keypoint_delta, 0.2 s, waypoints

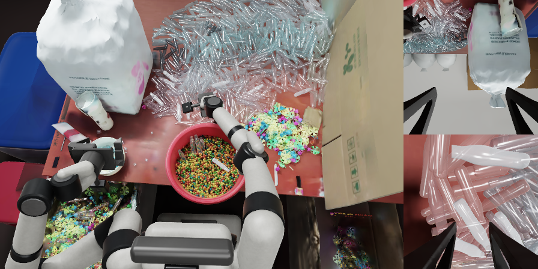R 6 1124 586, -7 98 20, -19 -21 96, 43. L -287 735 285, -1 60 80, -100 -2 0, 89. Camera 1182, -1 92 38, 100 1 0

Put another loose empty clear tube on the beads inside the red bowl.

R498506500501500495498499503 L500500500500499500500500500
